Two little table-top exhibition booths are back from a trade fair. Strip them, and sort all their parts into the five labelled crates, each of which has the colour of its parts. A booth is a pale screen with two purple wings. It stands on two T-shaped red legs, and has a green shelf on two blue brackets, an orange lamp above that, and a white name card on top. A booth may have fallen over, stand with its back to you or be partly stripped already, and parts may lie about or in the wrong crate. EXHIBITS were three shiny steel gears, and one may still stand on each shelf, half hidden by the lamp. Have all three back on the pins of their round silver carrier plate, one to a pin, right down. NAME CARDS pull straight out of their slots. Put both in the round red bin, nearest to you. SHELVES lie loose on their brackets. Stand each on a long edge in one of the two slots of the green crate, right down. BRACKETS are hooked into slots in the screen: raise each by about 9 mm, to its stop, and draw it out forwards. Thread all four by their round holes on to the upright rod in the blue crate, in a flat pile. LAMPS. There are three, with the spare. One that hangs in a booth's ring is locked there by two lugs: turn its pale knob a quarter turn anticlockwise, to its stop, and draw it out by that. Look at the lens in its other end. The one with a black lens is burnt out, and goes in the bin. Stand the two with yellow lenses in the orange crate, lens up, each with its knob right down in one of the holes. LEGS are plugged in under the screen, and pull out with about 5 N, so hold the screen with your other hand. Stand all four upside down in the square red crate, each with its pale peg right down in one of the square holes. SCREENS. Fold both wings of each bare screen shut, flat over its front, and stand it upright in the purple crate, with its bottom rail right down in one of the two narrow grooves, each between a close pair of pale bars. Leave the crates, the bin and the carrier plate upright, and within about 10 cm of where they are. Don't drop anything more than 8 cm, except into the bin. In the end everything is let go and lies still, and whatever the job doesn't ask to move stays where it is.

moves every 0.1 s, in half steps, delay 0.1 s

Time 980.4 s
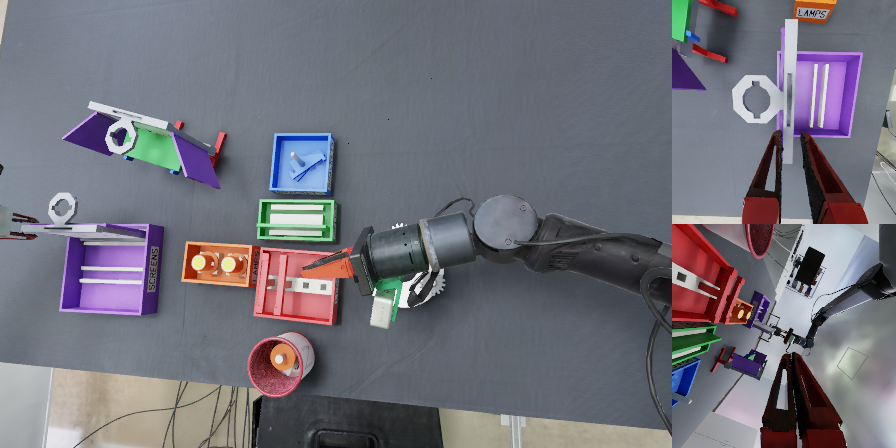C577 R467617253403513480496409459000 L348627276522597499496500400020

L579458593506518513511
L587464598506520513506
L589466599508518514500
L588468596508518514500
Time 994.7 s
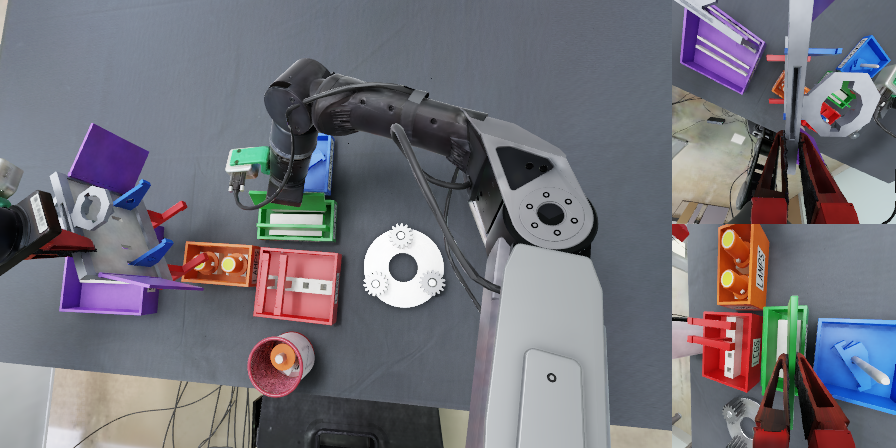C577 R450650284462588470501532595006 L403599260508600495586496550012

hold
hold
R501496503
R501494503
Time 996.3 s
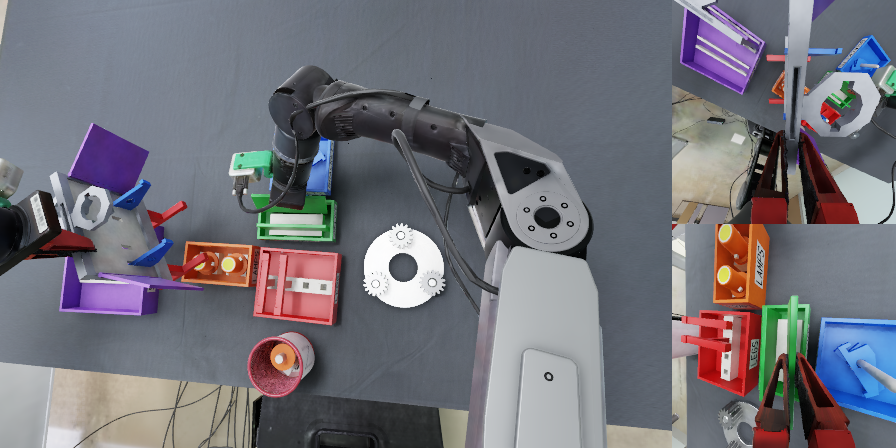C577 R450652283462587470499532595006 L403599260508600495586496550012

R510506499
R504506498498500492495
R500508496498500489495
R493508496499500490495
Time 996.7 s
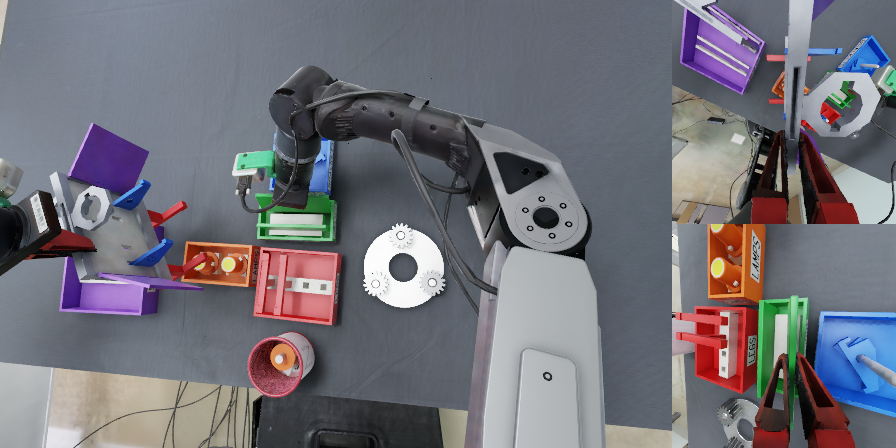C577 R451653284466589470501532595006 L403599260508600495586496550012

R493508496499500490495
R493508496498498489495
R493506496499498490495
R493506496
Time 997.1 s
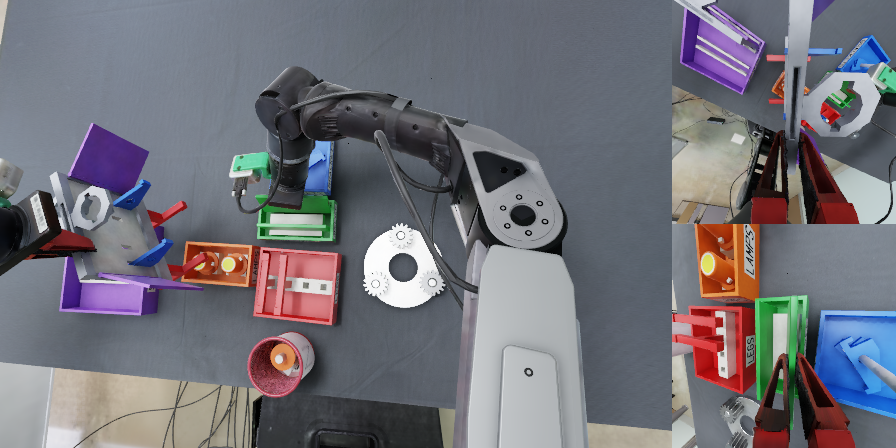C577 R450654283472591470503532595006 L403599260508600495586496550012

R495506497
R499506497
R501506498
R501506498
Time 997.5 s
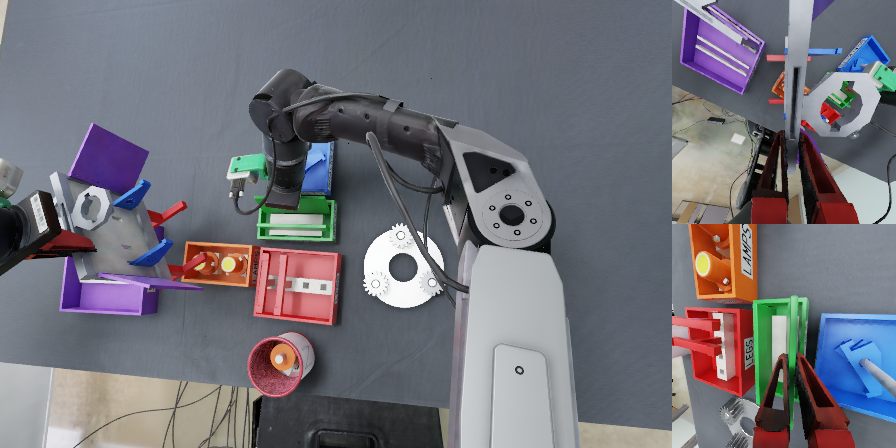C577 R450655283472591470504532595006 L403599260508600495586496550012

R501506498
R501506498
R501504498
hold
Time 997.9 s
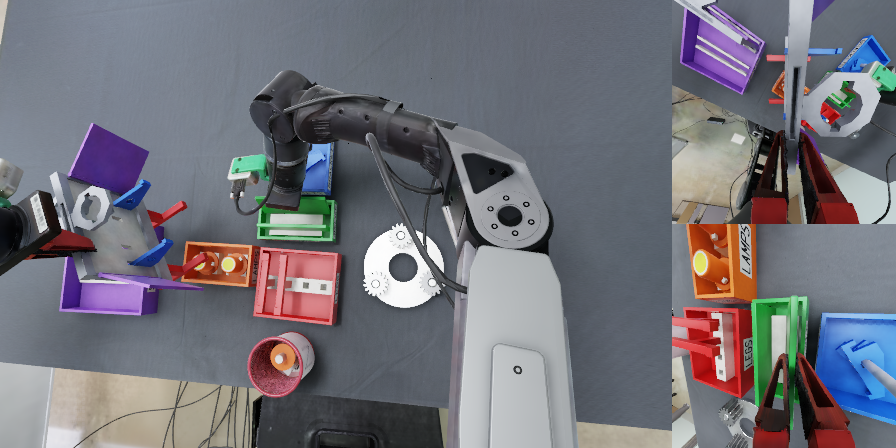C577 R450656283472591470504532595006 L403599260508600495586496550012

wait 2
R501498503
R500496504
R500496504
R501498506
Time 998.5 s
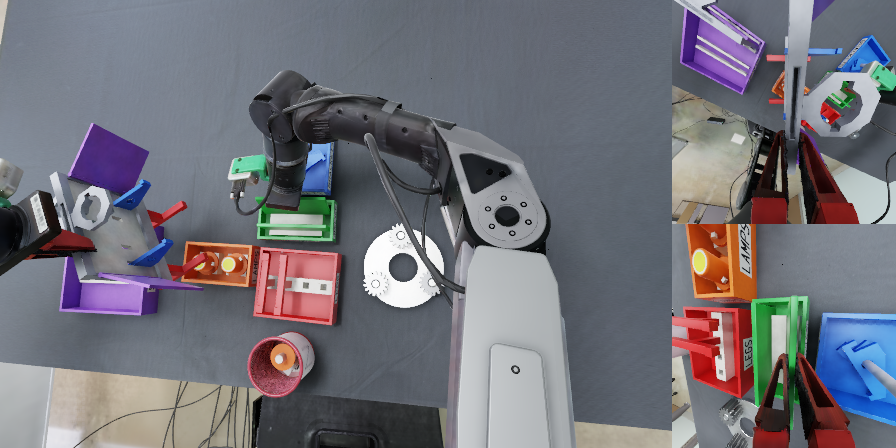C577 R450656283473591469503533594006 L403599260508600495586496550012

R500500507
R502500508
R501500510
R501502506506500502495
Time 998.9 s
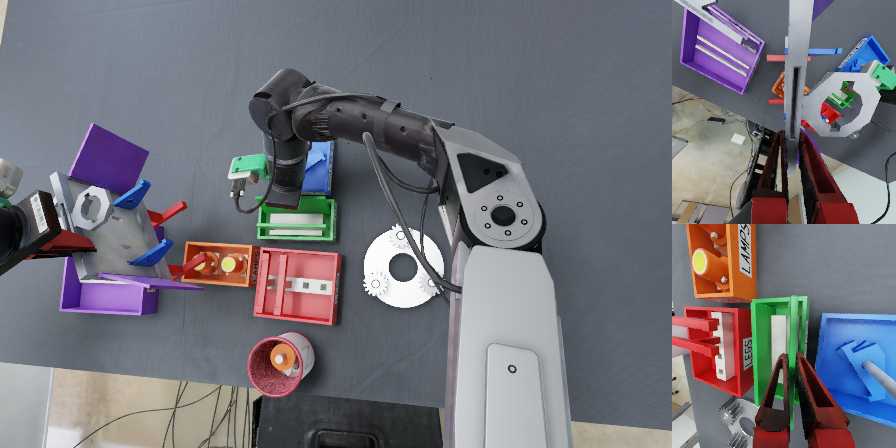C577 R450656284473591468503534594006 L403599260508600495586496550012

R503504502512502500495
R503506499514502500495
R507504500507502500495
R507504497512502500495
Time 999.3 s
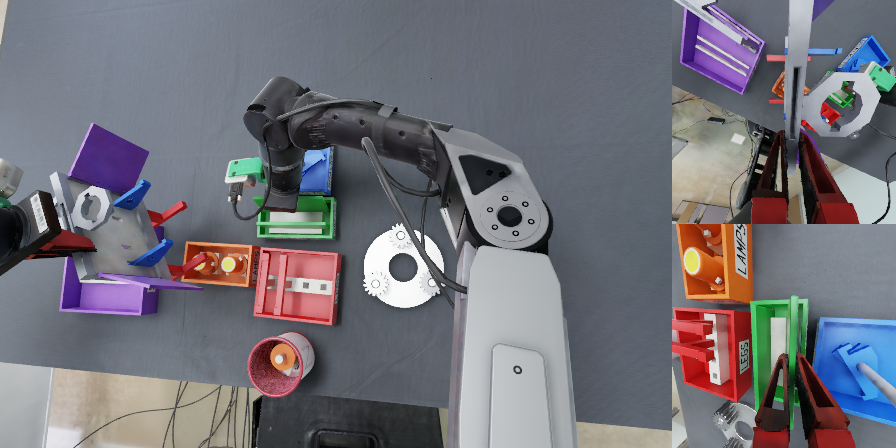C577 R449656284473593475503527596006 L403599260508600495586496550012

R506504494519502500495
R507504493521500501495
R508504495513500501495
R508506495514502500495
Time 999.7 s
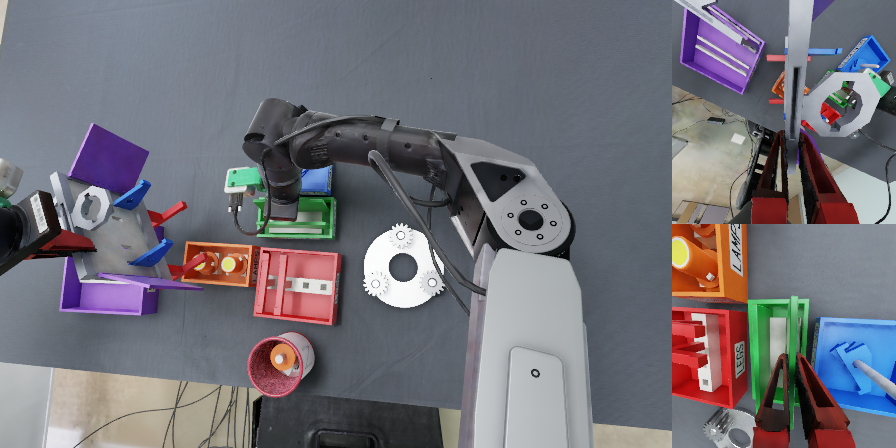C577 R449656283473595487503515599006 L403599260508600495586496550012

R507506493517502499495
R506506490519500500495
R507504493514500500495
R507506493507500500495
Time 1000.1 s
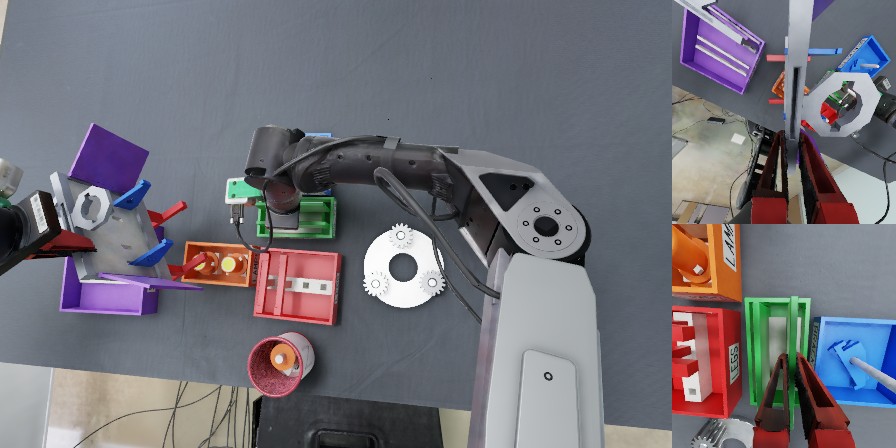C577 R449657282474597500503501600006 L403599260508600495586496550012

R506508494
R505510496502502501495
R503506495
R503502495
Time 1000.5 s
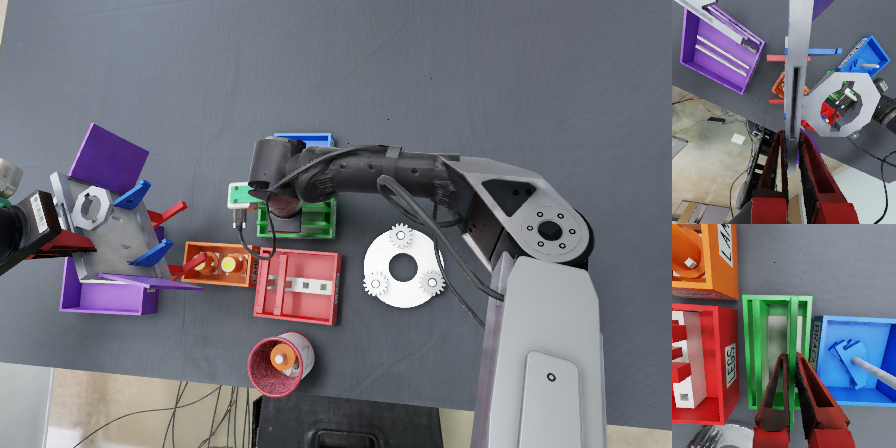C577 R449659282474597501503499600006 L403599260508600495586496550012

R504500498
R502500497
hold
hold
hold
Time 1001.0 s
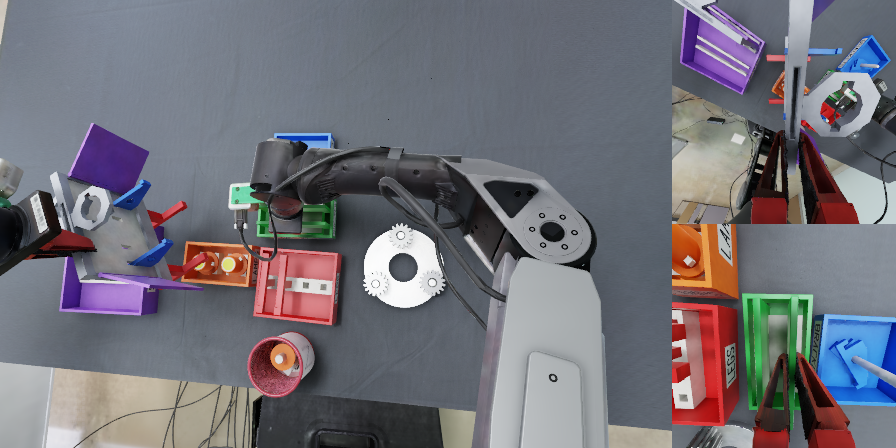C577 R449659282474596502504499600006 L403599260508600495586496550012

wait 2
R501500498500500500514 L502496482492504495490
R501500498500500500507 L504492464485508490490
R506476502 L508486439472514485490
R512450503 L507482426465518480490
R493422496491496518500 L509484434469514482490
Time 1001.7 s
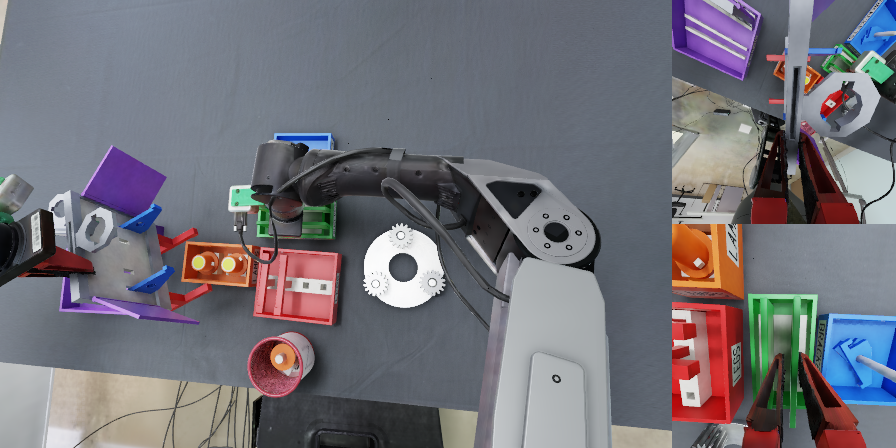C577 R450656280473596500504501600013 L406597249516596476591495541012

R473404487481492538500 L505490451477510488490
R454402483475492555509 L503496473488504492490
R446404480470494562509 L502498489495500497490
R442414472466494561506
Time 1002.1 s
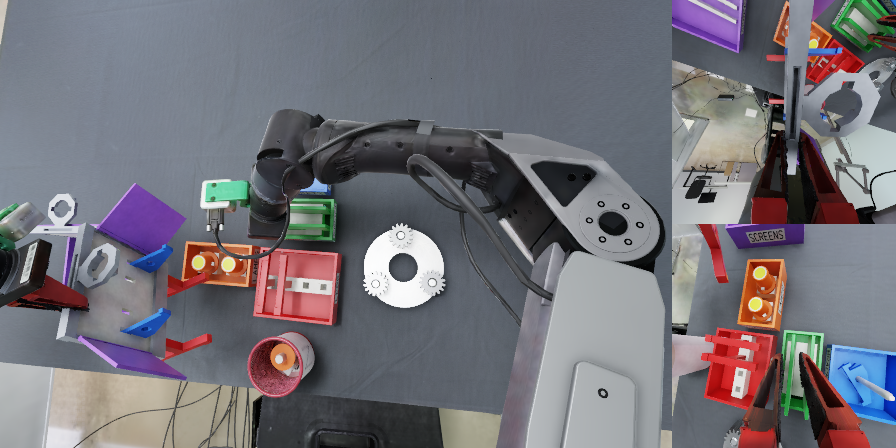C577 R439636272441578478491521597020 L406595243519592466593494537012

R439422469464494560500
R437428469465494558500
R438436467466494554500
R441460470474496538500
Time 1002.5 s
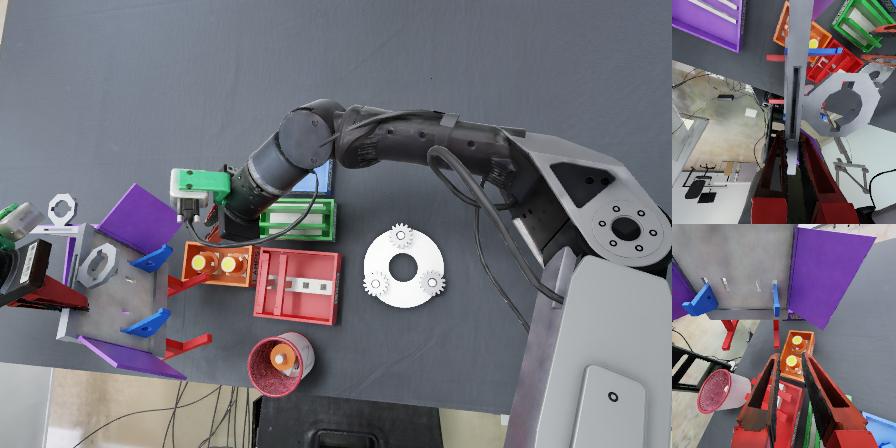C577 R428620266417539459473536589021 L406595243519592466593494537012

R440480467484496525500
R460492477492496512500
R480500490
R493500500
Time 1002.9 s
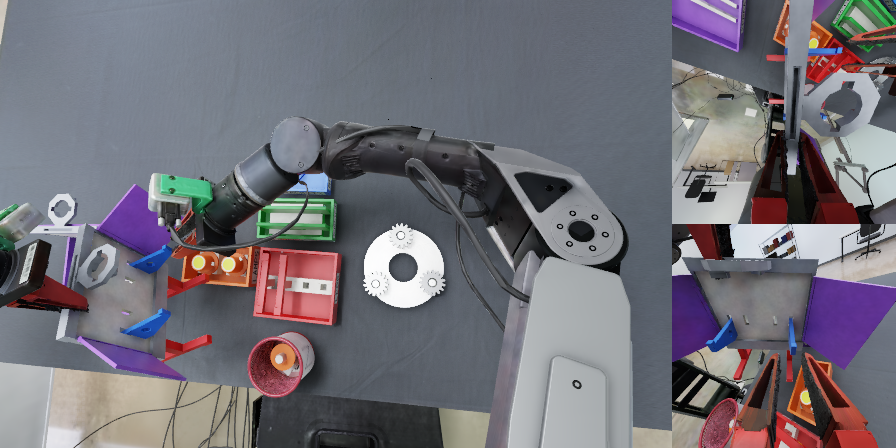C577 R421617261415526455467540586021 L406595243519592466593494537012

R496498502
R496498502
R496500502
hold
hold
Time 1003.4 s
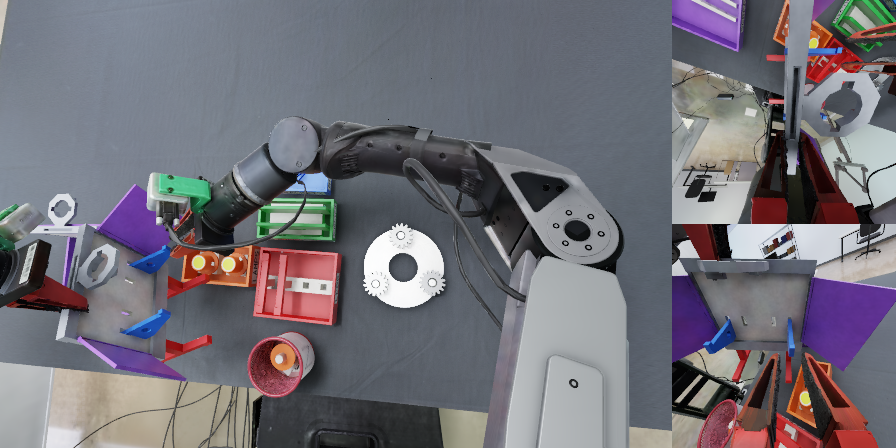C577 R420617261415526455467540586021 L406595243520592466593494537012

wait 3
R482502491
R465504480503500499500
R450508471
R444510465
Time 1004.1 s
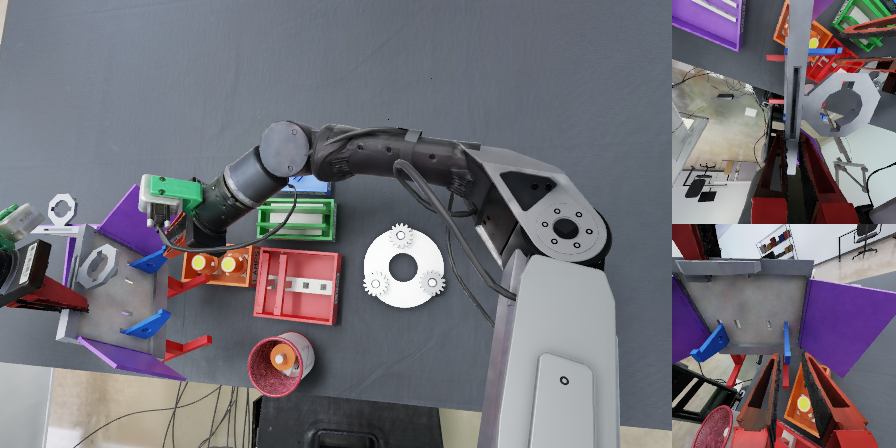C577 R415618261414528457469539587021 L406595243520592466593494537012

R454510468
R467510477
R483506489
R493502496
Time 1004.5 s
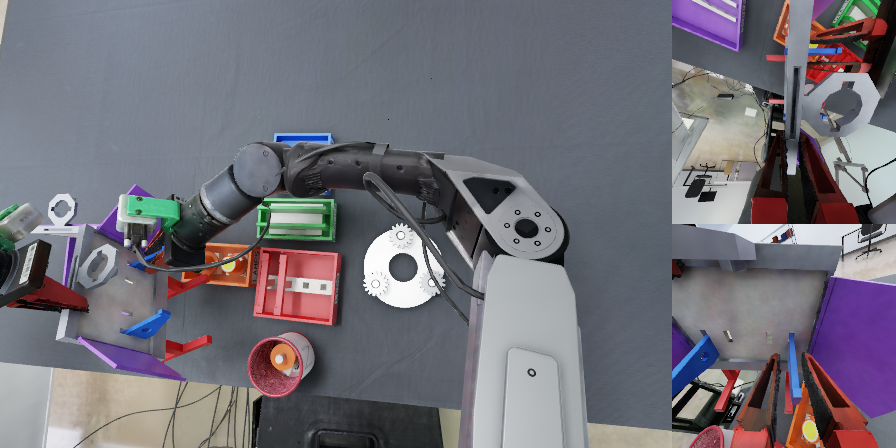C577 R409620256415527455467539586021 L406595243520592466593494537012

R498502499500502500479
R500502500500502500479
R500502500500502500491
R502502501500502500495
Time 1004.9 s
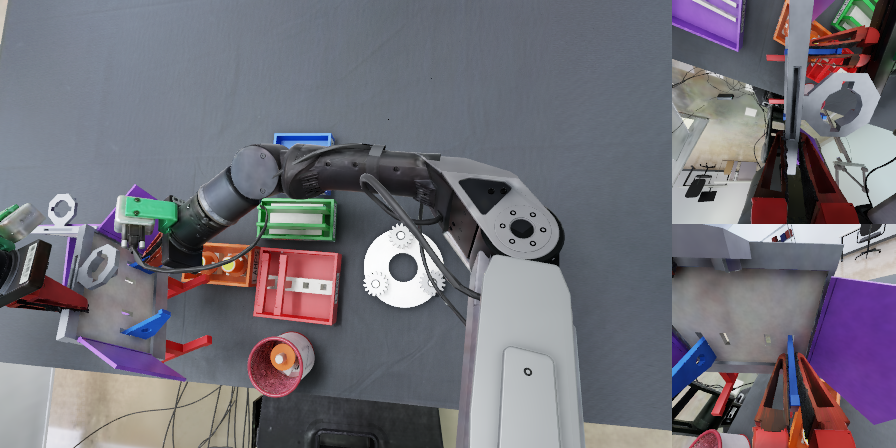C577 R408620256415527456468539586006 L406595243520592466593494537012

R502502501500500500495
R501500498500500500495
R499492502
R498484506
R496480507
R497478508
R497484508
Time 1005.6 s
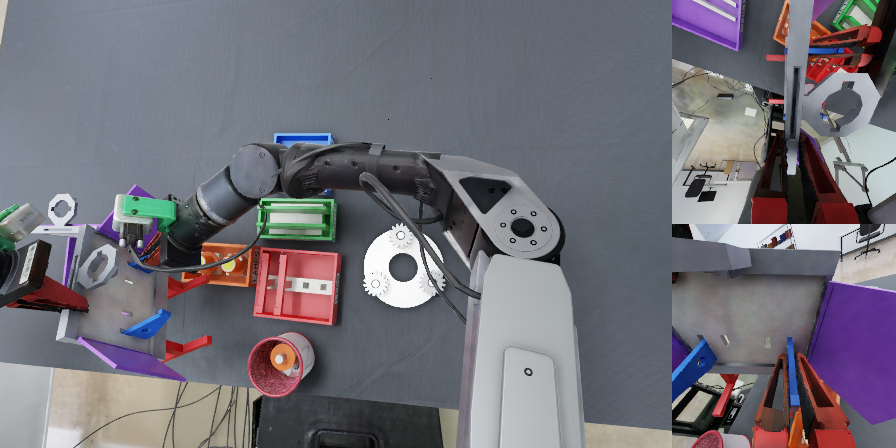C577 R408618257415527456468539586006 L406595243520592466593494537012

R498490506
R499494502
R497494501
R499494502
R499494502
R498496499
R498496499
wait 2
R503498502
R508498503
R513498506
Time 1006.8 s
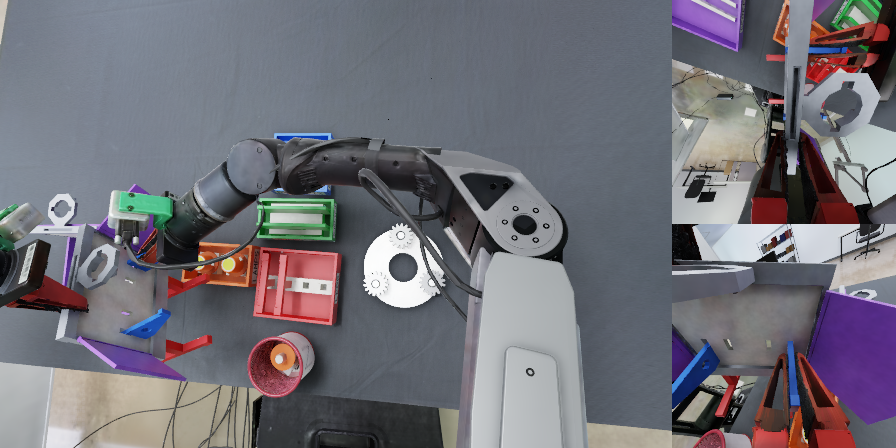C577 R408617257415527456468539586006 L406595243520592466593494537012

R521498508
R527498510
R532500513
R524500511 L494502501
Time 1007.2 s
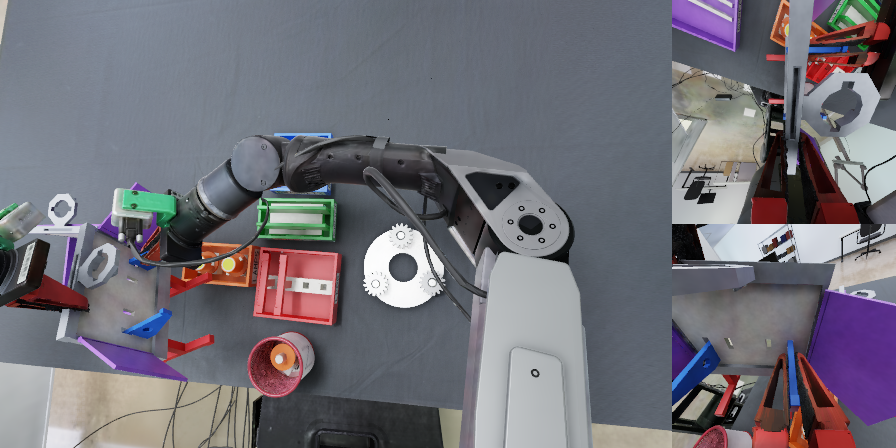C577 R411617258415527456468539586006 L407595243521592466593492537012

R516500505 L496502500
R509502501
R507506500 L504498500
R507508500
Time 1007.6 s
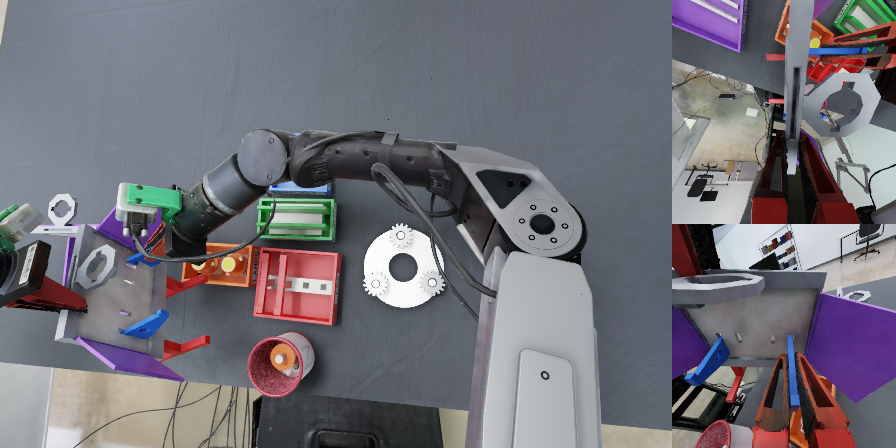C577 R412616259414527456468539586006 L406596243519592466593494536012

R507508500
R507506500
R504504498
hold
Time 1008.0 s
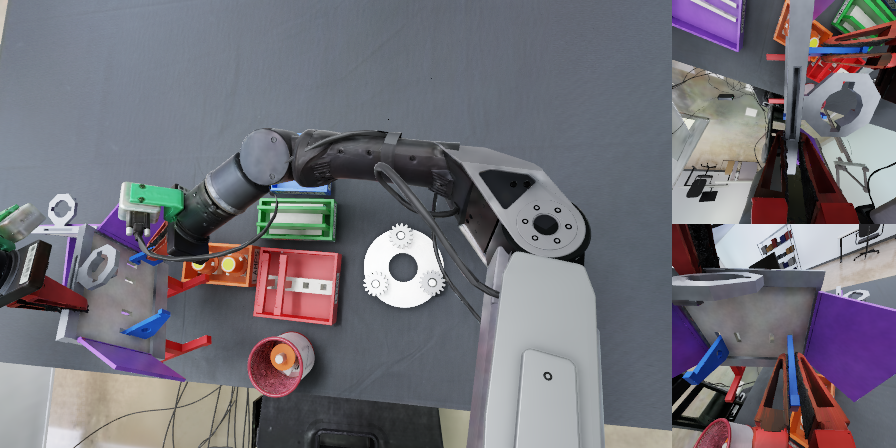C577 R413616259414527456468539586006 L406596243519592466593494536012

hold
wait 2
R527506513498504496495
R555510525495506492495
R590534548482518479495
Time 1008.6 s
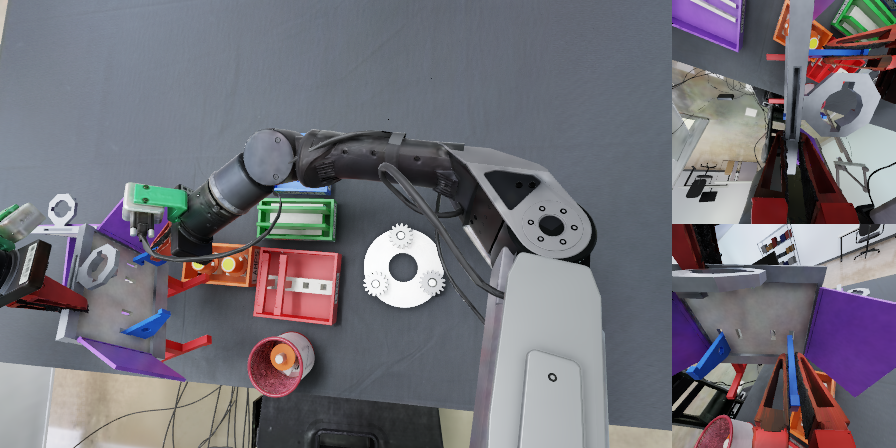C577 R417617260415529456469541586006 L406595243520592466593494536012

R608554564473530468495
R619566573473536464495
R624566574471536463495
R624564574471536463495
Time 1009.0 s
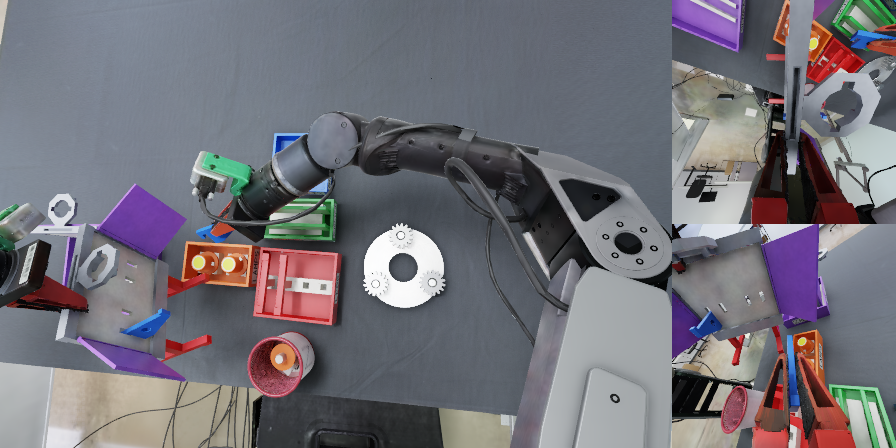C577 R437628271415541466499562578006 L406595243520592466593494536012

R622564573471536463495
R619560573471536463495
R618556575471536463495
R615556573471536463495
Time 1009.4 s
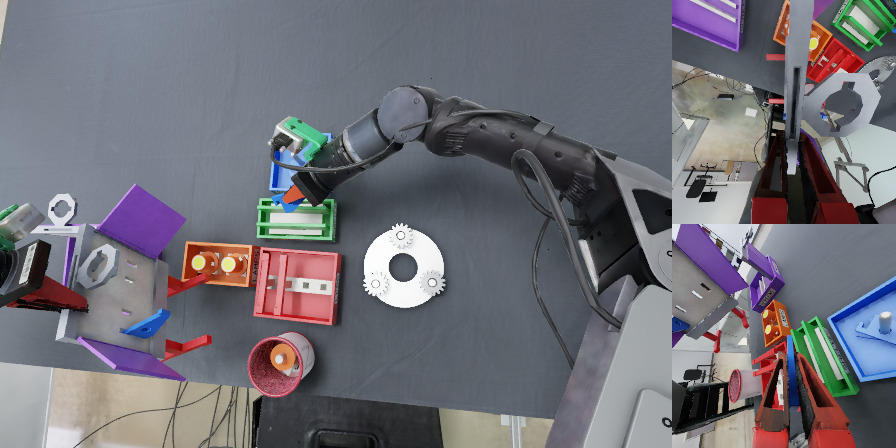C577 R460641285422557475534573559006 L406595243520592466593494536012

R611556568470534465495
R606556565472532466495
R601556564474532467495
R566550545482522477495
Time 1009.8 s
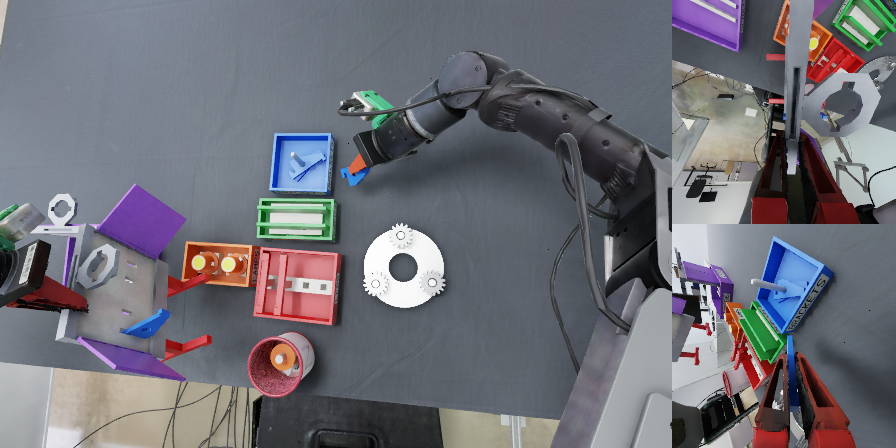C577 R487654299434572480566569530006 L406595243520592466593494536012

R532548525488512485495
R504542509492504495495
R488538500
R485522498
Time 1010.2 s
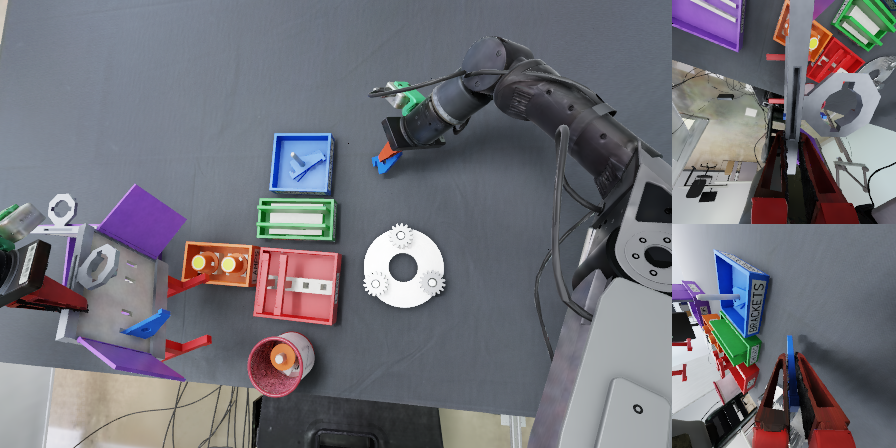C577 R490661301437575479571566524006 L406595243520592466593494536012

R487508499
R490500501
R493498500
R494498501
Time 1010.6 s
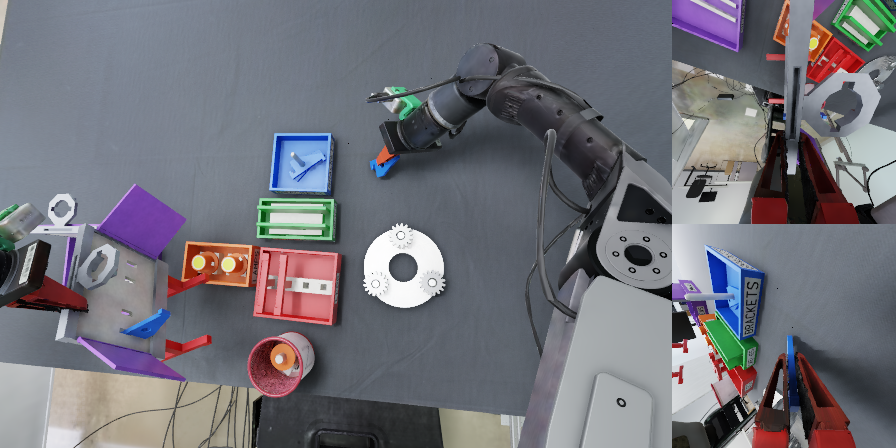C577 R490662301437574479571567524006 L406595243520592466593494536012

R494498501
R494498501
R497498501
hold
hold
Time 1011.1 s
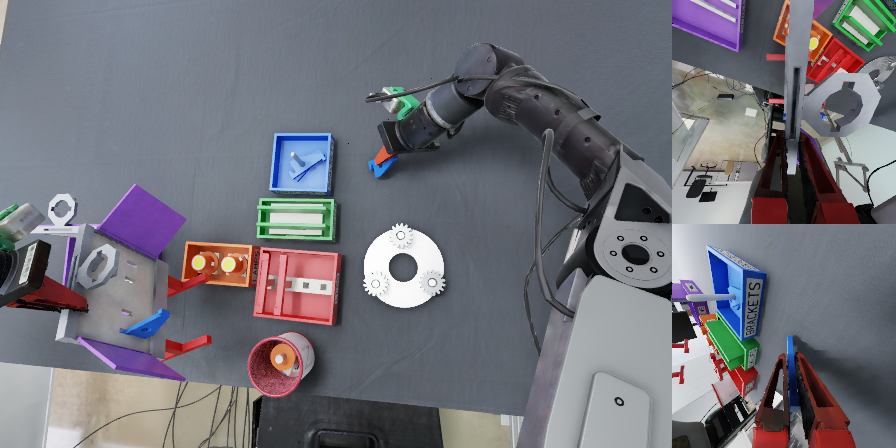C577 R489662301436574479570567524006 L406595243520592466593494536012

hold
R500500500500502500516 L516504520500496500490
R500500500500502500516 L534504540500492500490
R502500501500500500512 L557510567498486499490
L574514581497484501490
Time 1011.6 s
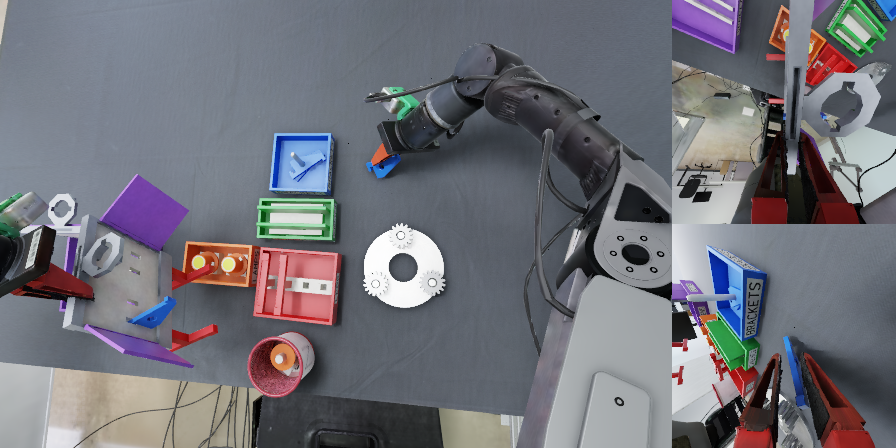C577 R489662301436574479570567524020 L411595250522592467590493542012

R516478508 L580514587497484501490
R535456513502500501500 L582514583497484501490
R513424501514484516500 L566514568497488501490
R491406487523470531500 L552512549497492501490
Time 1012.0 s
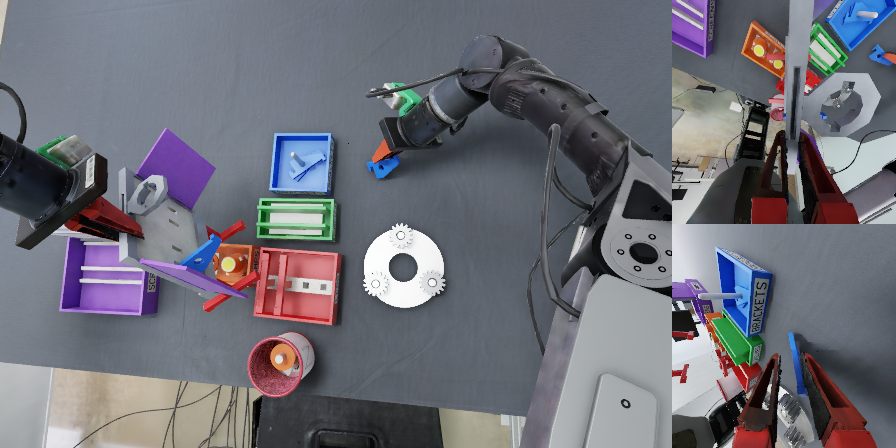C577 R489652300432570477562571533020 L426597268527591468584494554012

R458402466527458543500 L528508523
R438406456528452549500 L510506506
R423408449530448550500 L503506499
R415410448530446550500 L500506500
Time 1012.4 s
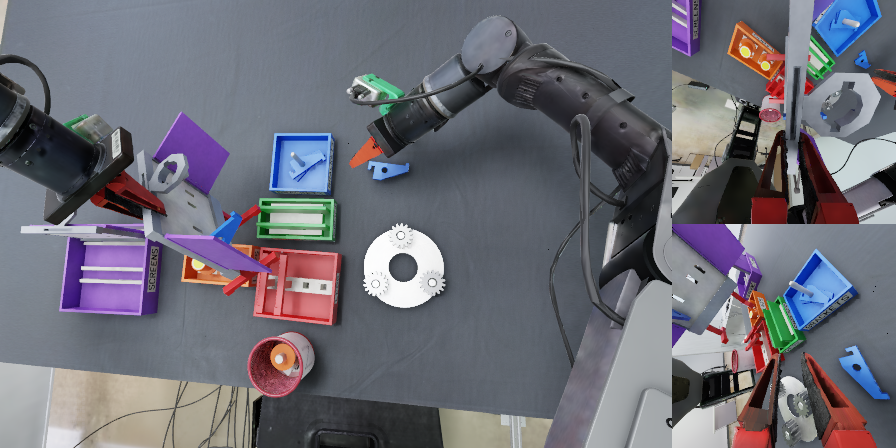C577 R479636293421552466524576561020 L428598270528591468583494556012

R413408447529446552500 L501506498
R407408445529444552500 L501504498
R405410444530444550500
R402410445530446550500
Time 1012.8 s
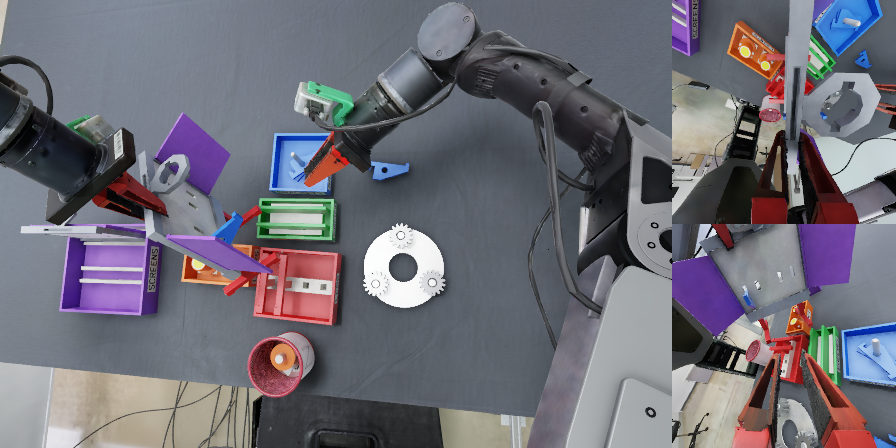C577 R463618282422532446472559575020 L429598270527591468583495555012

R415434448521460537500
R427460451514472523500
R460482470507484512500
R483494489502494504500
